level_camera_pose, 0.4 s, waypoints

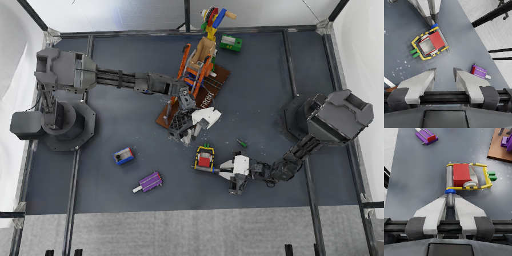R 82 949 137, -86 48 14, 16 1 99, 9. L -22 859 227, 11 80 -59, -59 -42 -69, 32. Camera 968, -1 95 30, 100 1 0
R521737284414548514516501599009 L494715307511580441441458431032

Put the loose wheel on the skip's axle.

R521737284413548514516501599000 L485714307519577439484441421032
